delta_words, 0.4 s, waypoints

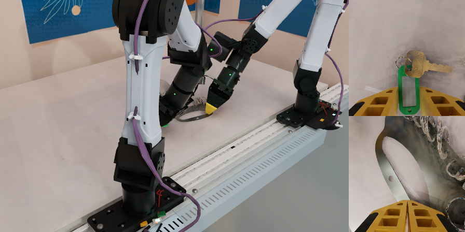R 107 497 887, -49 80 -34, 14 46 88, 0. L -32 481 797, -41 89 21, 53 5 85, 21. Camera 512, 0 50 86, 100 0 0

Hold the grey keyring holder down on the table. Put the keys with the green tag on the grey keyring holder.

R right 9 down 9 away 1 tipaway 1 cw 1 tipright 2 L right 5 up 29 away 5 tipaway 2 tipright 1 close 21
